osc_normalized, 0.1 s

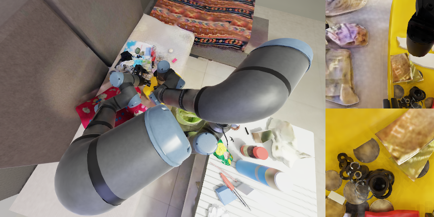R 433 7 3, 0 0 -100, 29 -96 0, 65. L 469 110 101, 43 -45 -78, -63 -77 11, 4. Camera 43 44 785, 28 -4 -96, -5 -100 3

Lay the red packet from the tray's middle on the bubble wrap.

[0.000, 0.000, 0.000, 0.000, 0.000, 0.000, 0.44, 0.000, 0.000, 0.000, 0.000, 0.000, 0.000, 1.00]
